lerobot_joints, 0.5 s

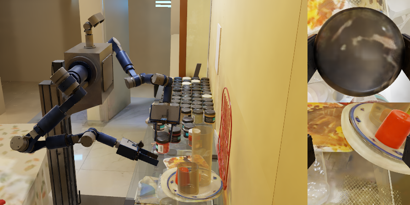R joints -138 70 120 -145 33 34 -14, 386 -396 81, 93 0 -38, 11 -96 27, 86. L joints -132 -128 138 -49 -31 75 35, 405 -194 83, -5 -56 -83, -100 8 1, 68. Camera 520 -1712 836, -10 93 -34, 99 11 0
{"right_j1.pos": -138.2, "right_j2.pos": 69.5, "right_j3.pos": 119.5, "right_j4.pos": -145.2, "right_j5.pos": 33.1, "right_j6.pos": 34.3, "right_j7.pos": -13.9, "right_grip.pos": 100, "left_j1.pos": -132.0, "left_j2.pos": -128.3, "left_j3.pos": 138.1, "left_j4.pos": -49.3, "left_j5.pos": -30.9, "left_j6.pos": 74.5, "left_j7.pos": 35.1, "left_grip.pos": 80}

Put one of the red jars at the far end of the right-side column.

{"right_j1.pos": -138.2, "right_j2.pos": 69.5, "right_j3.pos": 119.5, "right_j4.pos": -145.2, "right_j5.pos": 33.1, "right_j6.pos": 34.3, "right_j7.pos": -13.9, "right_grip.pos": 100, "left_j1.pos": -137.2, "left_j2.pos": -129.2, "left_j3.pos": 135.7, "left_j4.pos": -53.7, "left_j5.pos": -32.9, "left_j6.pos": 80.7, "left_j7.pos": 31.8, "left_grip.pos": 58}
